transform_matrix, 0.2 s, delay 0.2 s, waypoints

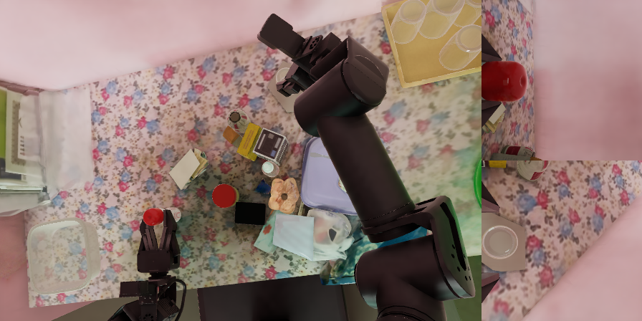R 545 -242 118, 33 38 -87, 76 -65 0, 63. L 278 110 111, 99 -6 -9, -6 -100 0, 37. Camera 259 -257 870, 15 20 -97, -14 -97 -22
right matrix: 0.561 0.761 0.325 0.545 0.660 -0.648 0.380 -0.242 0.500 0.002 -0.866 0.118; gripper: 0.063
left matrix: 0.091 -0.060 0.994 0.278 -0.009 -0.998 -0.060 0.110 0.996 -0.004 -0.091 0.111; gripper: 0.037

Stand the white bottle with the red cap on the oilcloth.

right matrix: 0.560 0.762 0.325 0.545 0.661 -0.648 0.379 -0.242 0.500 0.002 -0.866 0.118; gripper: 0.062
left matrix: 0.088 -0.063 0.994 0.278 -0.010 -0.998 -0.063 0.110 0.996 -0.004 -0.089 0.099; gripper: 0.022
